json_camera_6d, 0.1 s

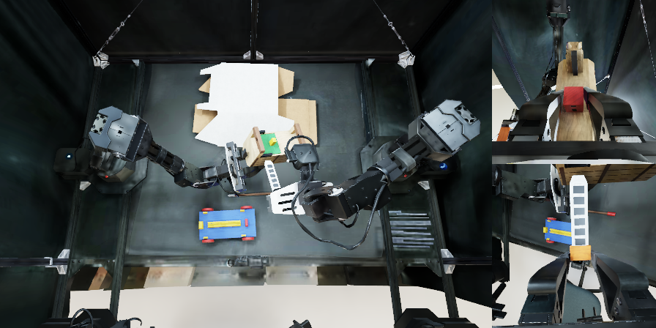R 82 80 731, -36 4 93, 93 -10 37, 26. L 53 -17 890, 94 -28 -21, -21 -93 30, 22. Camera 1022, 0 -30 -95
{"right": {"position": [0.082, 0.080, 0.731], "rotation": [-0.106, -0.994, -0.004, 0.925, -0.100, 0.366], "gripper": 0.026}, "left": {"position": [0.053, -0.017, 0.890], "rotation": [0.280, 0.233, 0.931, -0.214, -0.931, 0.297], "gripper": 0.022}}

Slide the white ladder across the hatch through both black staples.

{"right": {"position": [0.080, 0.076, 0.731], "rotation": [-0.111, -0.994, 0.000, 0.924, -0.103, 0.369], "gripper": 0.000}, "left": {"position": [0.053, -0.017, 0.890], "rotation": [0.279, 0.233, 0.932, -0.214, -0.931, 0.297], "gripper": 0.000}}
